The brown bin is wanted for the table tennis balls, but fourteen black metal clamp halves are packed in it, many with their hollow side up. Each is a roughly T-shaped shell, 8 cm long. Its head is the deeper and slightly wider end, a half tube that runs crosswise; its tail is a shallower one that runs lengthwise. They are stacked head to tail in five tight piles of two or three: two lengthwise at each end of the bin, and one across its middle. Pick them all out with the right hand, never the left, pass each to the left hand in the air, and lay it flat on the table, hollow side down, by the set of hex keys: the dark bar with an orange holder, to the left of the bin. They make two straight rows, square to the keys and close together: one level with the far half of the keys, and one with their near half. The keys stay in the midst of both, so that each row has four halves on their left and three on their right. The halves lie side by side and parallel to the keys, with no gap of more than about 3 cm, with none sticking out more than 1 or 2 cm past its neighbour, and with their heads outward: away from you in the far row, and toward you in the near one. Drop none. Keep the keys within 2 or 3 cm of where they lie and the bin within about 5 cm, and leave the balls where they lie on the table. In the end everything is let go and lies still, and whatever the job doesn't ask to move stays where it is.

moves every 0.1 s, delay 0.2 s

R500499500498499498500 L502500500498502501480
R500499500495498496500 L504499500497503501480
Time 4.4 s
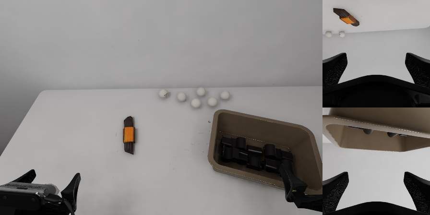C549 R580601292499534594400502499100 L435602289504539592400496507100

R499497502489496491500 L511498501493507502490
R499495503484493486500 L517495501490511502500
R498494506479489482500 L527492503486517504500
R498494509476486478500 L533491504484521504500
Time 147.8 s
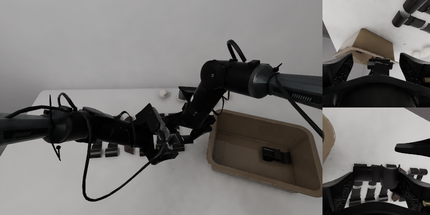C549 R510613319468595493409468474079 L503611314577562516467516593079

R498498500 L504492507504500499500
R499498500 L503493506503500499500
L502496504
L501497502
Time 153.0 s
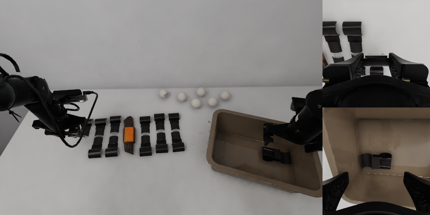C549 R589620316515598513405511529099 L424622329499599514400500493042

L501500499500500500490
hold
R501506501500500500494 L500506499500500500507
R502513502500501500494 L501513499
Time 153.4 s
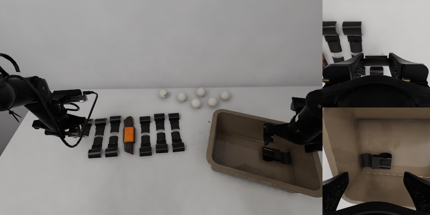C549 R589620316515598513405511529099 L424622329499599514400500493042

R505529504 L501522498
R507542505 L501529496
R507542506 L502526490
R505536506 L503520485
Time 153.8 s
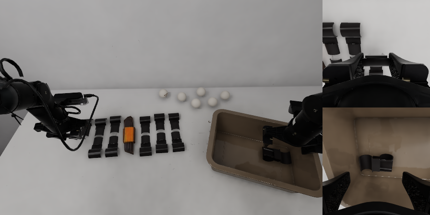C549 R590625317515598513405511530094 L424627329499599515400500492042

R503525505 L503518482
R502518504 L504522478
R501510502 L504528475496501499500
R501505501 L505533472494501499500
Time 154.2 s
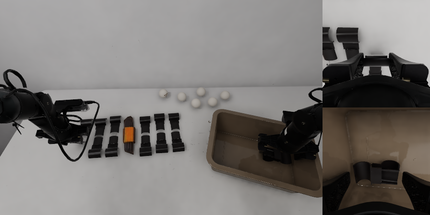C549 R592637318515598513405511530094 L424630327498598519400500492042

R501502500 L504537472493501499500
R500500500 L500500500500500500500
L500500500
L500496504
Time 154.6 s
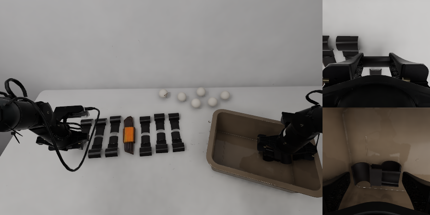C549 R592638319515598514405511530094 L424634323498598519400500492042

L500497502
L500497502
L500497502
L500497502
L500497502
L500497502
L500498502
L500498501
hold
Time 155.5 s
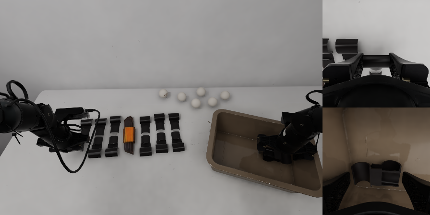C549 R592638319515598514405511530094 L424634323498598519400500492042

hold
hold
hold
hold
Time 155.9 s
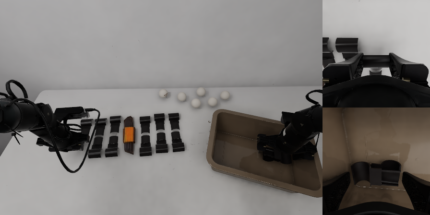C549 R592638319515598514405511531094 L424634323498598520400500492042

R500501499 L502504497497500499500
L503507495495500499500
R501501499 L503512491494500499500
R501502498 L504517488494501499500
R500502498 L503520487495501499500
R500501498 L503522486496500500500
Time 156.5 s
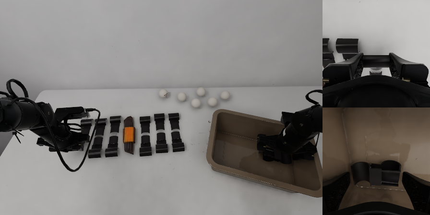C549 R592638319515598514405511531094 L424634323498598518400500492042

R500501498 L503526484496500499500
R500501498 L503529484496499499500
R500501498 L503527486496500499500
R500501498 L503525487496500499500
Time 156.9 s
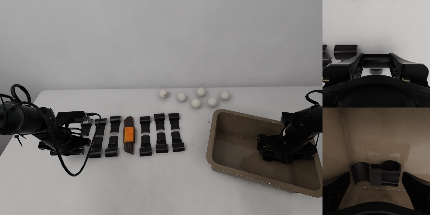C549 R592638319515598514405511531094 L424638321498599517400500493042

R501501498 L503519488497500499500
L503515489497500499500
L502512490496500499500
L502512490496500500500
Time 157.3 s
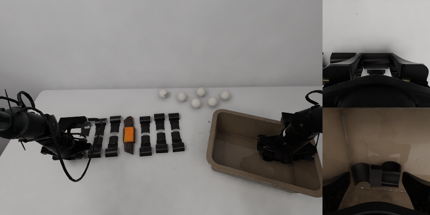C549 R592639319515598513405511531094 L424642320499598517400500493042

L503511490496500500500
L502511490496500499500
L502509491496500499500
L502507491496500500500
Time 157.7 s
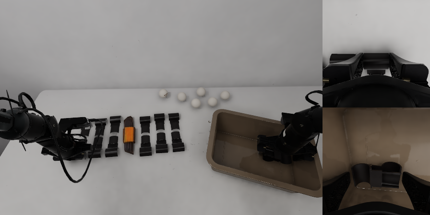C549 R592639318515598513405511530094 L424643320499598517400500493042

L502506492497500500500
L502506492497500499500
R500500500500500500477 L502505492497500499514
R500500500500500500477 L502505492497500500508
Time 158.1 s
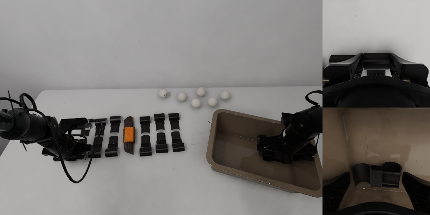C549 R592639318515598513405511530094 L424643320498599517400500492042

R500500500500500500489 L502503494
R500500500500500500491 L501503495
R500500500500500500491 L501503495
R500500500500500500491 L501503495
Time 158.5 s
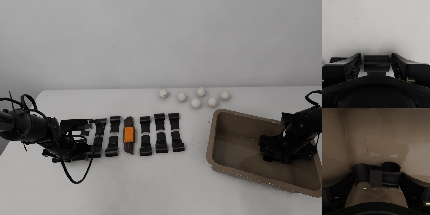C549 R592639318515598513405511530080 L425644319499599516400500492051

L501503495
R499496500 L501501495
R499491499 L501498495
R497477497 L502486493
R494463496 L502474492
R483451489500500505490 L521463493498493492500
R472445484500499509490 L538455499499485486500
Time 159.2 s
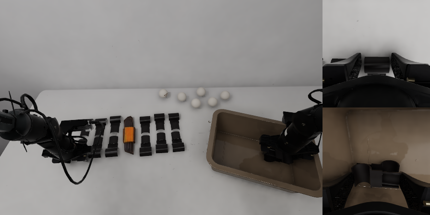C549 R592635318516598513405511530080 L425643317499599514400500492050

R452455476500497519490 L559458503498478479540
R438467470500495527490 L572462506497474475540
R428473469502492533490 L578464505495474472528
R424474469504491535490 L580462505494475471509
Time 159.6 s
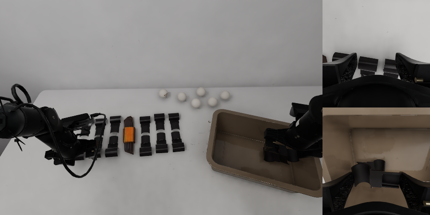C549 R583620311504599513405500530080 L438634313512599507404513477075

R425467474508491536490 L579456503492478471500
R427462478511491536490 L578452502491481471500
R432455483515491536490 L576448499490483471500
R436450486518491535490 L574445497490485470500
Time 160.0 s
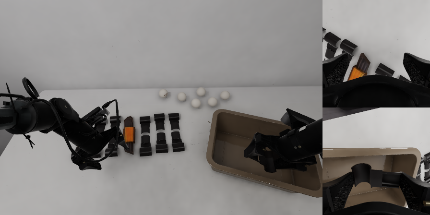C549 R561612302467593517409463522080 L463625311539592503421535449093

R443445489521493534490 L571440494489487470500
R449441491523494533490 L569435493488489470500
R459437492525496532490 L566431490487492470500
R465434493526498531490 L563427488487493470500
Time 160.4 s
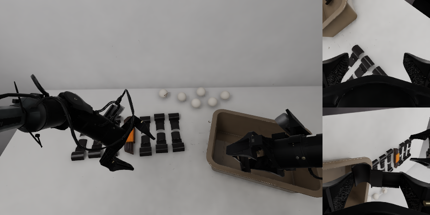C549 R544600298438573527426434508080 L483614309562579498441545432093

R475436494525499528490 L558423485486495470500
R483440494524501525490 L554420483485497470500
R489453495519501519490 L544425483487498472500
R493464496514500514490 L536431484489499475500
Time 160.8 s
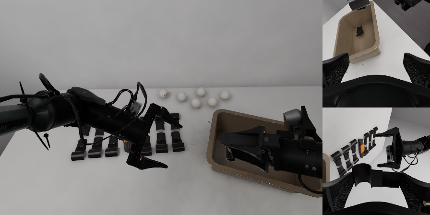C549 R532580296418537543453413484080 L506594303585552491465544417093

R496476496509499508490 L531445488493500481500
R496484496506498505490 L530455490496501485500
R497488496504498503490 L531468493499501489500
R497490497503498503490 L532479495501500492500
